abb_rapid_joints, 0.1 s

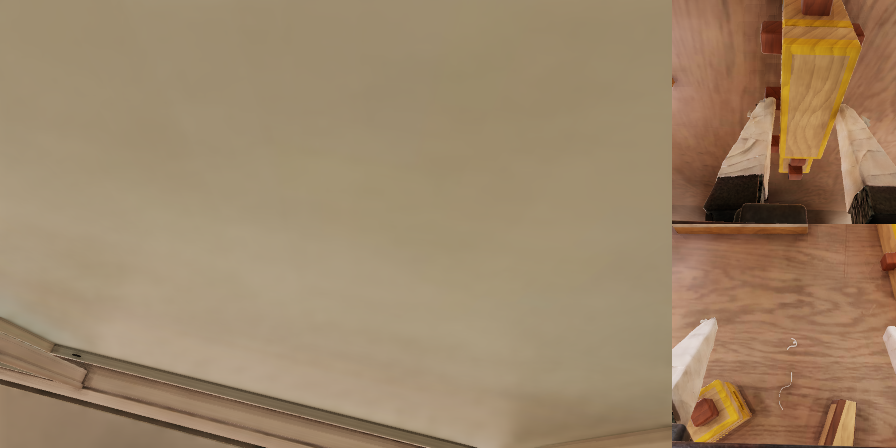R joints -5 130 -43 -45 63 -104, 142 -224 76, -10 85 -52, 100 7 -6, 100. L joints -54 142 -88 -6 38 -45, 92 -49 66, -17 -5 -98, 5 -100 4, 33. Camera 521 97 952, -45 -9 -89, -19 98 0
T_ROB_R: MoveAbsJ [-4.9,129.8,-43.1,-44.5,63.3,-104.0], vmax, fine, tool0;
T_ROB_R: g_MoveTo 100.4;
T_ROB_L: MoveAbsJ [-54.3,142.3,-87.6,-5.7,38.2,-45.3], vmax, fine, tool0;
T_ROB_L: g_MoveTo 32.9;

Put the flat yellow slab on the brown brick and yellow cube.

T_ROB_R: g_MoveTo 100.6;
T_ROB_L: MoveAbsJ [-54.8,141.2,-86.7,-5.1,38.5,-45.8], vmax, fine, tool0;
T_ROB_L: g_MoveTo 49.7;
